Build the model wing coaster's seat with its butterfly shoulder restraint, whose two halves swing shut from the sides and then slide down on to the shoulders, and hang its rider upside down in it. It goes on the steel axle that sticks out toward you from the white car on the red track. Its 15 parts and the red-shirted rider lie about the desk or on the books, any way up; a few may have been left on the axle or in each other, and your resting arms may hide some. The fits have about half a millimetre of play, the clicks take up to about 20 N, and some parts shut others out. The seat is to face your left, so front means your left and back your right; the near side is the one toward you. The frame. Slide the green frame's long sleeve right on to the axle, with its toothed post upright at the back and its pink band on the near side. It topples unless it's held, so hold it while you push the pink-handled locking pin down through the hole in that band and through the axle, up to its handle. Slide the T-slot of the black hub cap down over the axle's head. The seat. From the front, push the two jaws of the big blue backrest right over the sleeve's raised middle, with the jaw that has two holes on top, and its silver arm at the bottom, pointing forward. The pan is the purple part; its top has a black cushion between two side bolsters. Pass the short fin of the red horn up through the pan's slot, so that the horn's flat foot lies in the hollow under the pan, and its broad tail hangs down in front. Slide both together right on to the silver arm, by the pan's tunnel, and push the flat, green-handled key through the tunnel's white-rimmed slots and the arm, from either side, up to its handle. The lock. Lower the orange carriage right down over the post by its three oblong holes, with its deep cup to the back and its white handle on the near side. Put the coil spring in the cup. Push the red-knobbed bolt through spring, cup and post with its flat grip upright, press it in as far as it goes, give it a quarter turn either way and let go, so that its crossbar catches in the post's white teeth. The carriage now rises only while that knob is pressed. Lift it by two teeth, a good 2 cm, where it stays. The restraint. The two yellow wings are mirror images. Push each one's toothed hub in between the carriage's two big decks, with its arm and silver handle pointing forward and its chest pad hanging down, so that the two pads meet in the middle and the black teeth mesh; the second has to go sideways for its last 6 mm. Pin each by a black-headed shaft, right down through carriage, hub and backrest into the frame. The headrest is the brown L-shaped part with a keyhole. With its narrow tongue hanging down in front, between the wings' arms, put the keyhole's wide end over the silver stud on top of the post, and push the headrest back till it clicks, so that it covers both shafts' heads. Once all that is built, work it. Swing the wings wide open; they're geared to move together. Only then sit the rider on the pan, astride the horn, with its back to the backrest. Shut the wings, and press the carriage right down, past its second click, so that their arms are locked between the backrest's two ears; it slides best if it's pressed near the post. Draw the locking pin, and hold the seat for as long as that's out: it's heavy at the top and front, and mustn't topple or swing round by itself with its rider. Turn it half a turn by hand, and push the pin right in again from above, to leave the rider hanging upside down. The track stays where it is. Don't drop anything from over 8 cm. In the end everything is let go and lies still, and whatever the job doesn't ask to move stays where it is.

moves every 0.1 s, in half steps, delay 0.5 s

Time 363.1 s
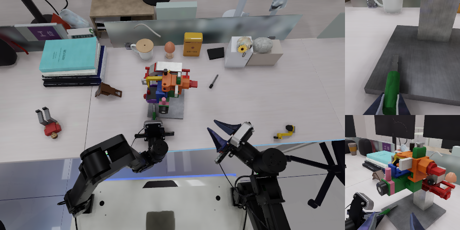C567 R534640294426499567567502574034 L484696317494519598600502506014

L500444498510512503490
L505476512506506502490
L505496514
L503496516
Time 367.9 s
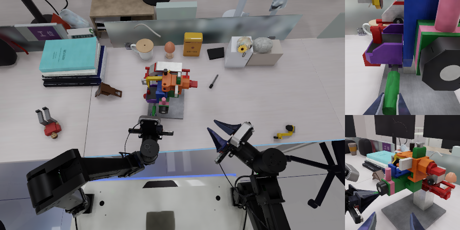C567 R534640294426499567567502574034 L486672318506514599600502493014

L503500516
L503500518
L503502518
L505502518
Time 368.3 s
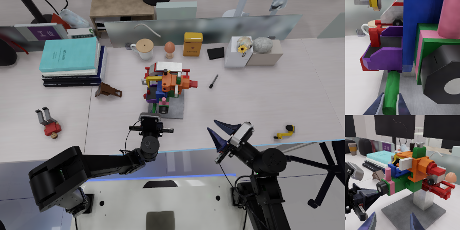C567 R534640294426499567567502574034 L486672320506514599600501494014

L503500512
L504500506
L504502502
hold
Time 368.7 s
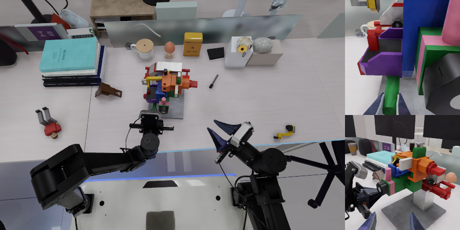C567 R534640294426499567567502574034 L486672323506514599600501494014

hold
hold
hold
hold
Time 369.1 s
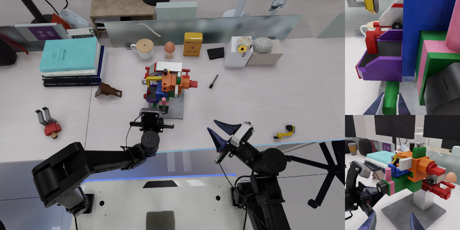C567 R534640294426499567567502574034 L486672324506514599600502494014

hold
L500498502
L498496500500500498490
L496494502502498498490
L496492506
L496492506
L496494504
L498496502
L498498500
L500498498500500498490
L502500496
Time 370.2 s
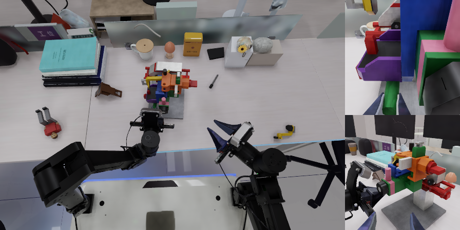C567 R534640294426499567567502574034 L486672324506514599600503494014

L502502496
L500500496
hold
hold
hold
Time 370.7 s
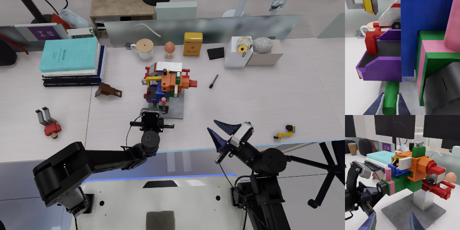C567 R534640294426499567567502574034 L486672324506514599600502494014

hold
hold
hold
hold
L500500498500500500514
L500500500500500500505
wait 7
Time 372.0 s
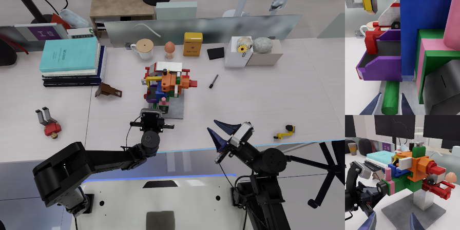C567 R534640294426499567567502574034 L486672324506514599600502494019

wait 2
R507504510492506504505 L499498474
R517510523486512507505 L497494448
R526516533480520509500 L486478451498508498500
R532516538477524511500 L473464471496514494500
R536518538475526511500 L464458502496522492500
R536518534477524513500 L461460522496528494500
R529514528481520511500 L469466524496526496500
R529514526481522511500 L469464512498528496500
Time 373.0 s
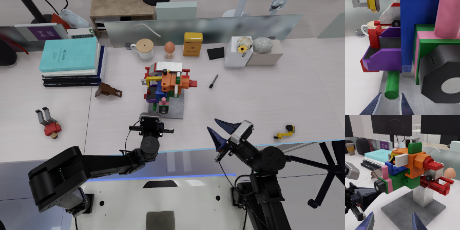C567 R536642297429502571571509570039 L486670317509515599600502491019

R535516528481524511500 L462462504500532498500
R531514524484520509500 L468468500502528498500
R533516524484522509500 L471470488504530498500
R537518524481524511500 L465468476506534498500
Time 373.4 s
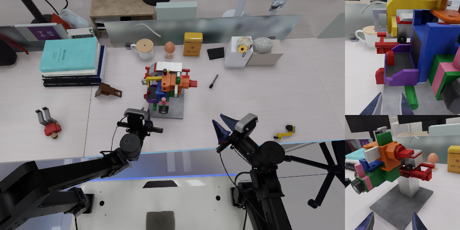C567 R543647305442510581580525554039 L476660320524515596597493477019

R531516520486520509500 L471470478506526498500
R533516518486522509500 L478474467508528502500
R539518520483526511500 L470474454510532503500
R533516518486522509500 L476478461508526502500
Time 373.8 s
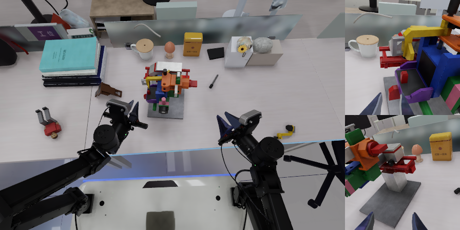C567 R548650309453516586585535540039 L468652320541511590591490460019

R535516516486522509500 L484484453508528502500
R539520516486524509500 L481486441510530505500
R535516512488522507500 L487488449510526505500
R540520510486526509500 L491492445510526507500
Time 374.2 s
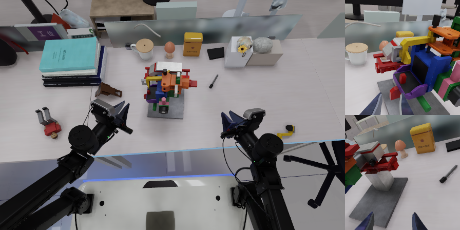C567 R554654312463523590587542525039 L461646314554506584584491447019

R547524512483530511500 L489496435510526507500
R555530513481536513500 L496498456508520504500
R558530509481536513500 L503506482502512502500
R558528505483538513500 L502506498
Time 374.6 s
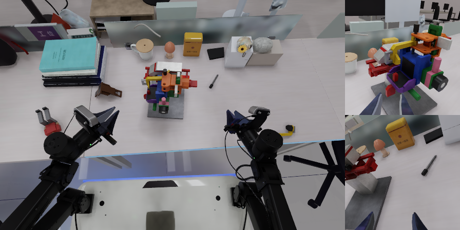C567 R560659315474530592587548508039 L457641305566500575575496434019

R558530503483538511500
R558530499485538511500
R560530497485540511500
R558528493486540509500
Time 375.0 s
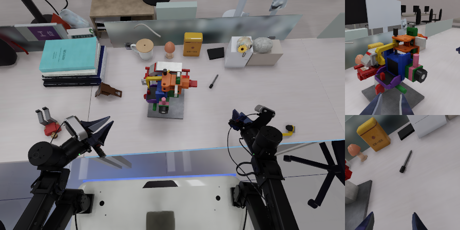C567 R570664317491540591583554485039 L455640297574498567567501426019

R559528491486540509500
R559528487488540507500
R559528483488542507500
R559526479488542505500
